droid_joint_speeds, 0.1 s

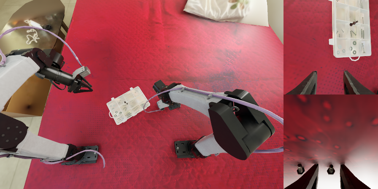R joints 29 107 55 -47 29 -73, 266 -256 14, 11 -49 -86, 97 25 -2, 27. L joints 5 110 90 -81 37 64, 331 237 153, -10 -60 -79, -81 -42 42, 33. Camera 108 -32 633, 34 -2 -94, -5 -100 0

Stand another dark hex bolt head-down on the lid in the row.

[0.00, -0.02, -0.02, 0.01, 0.00, 0.00, 0.73, 0.00, 0.00, 0.00, 0.00, 0.00, 0.00, 0.64]
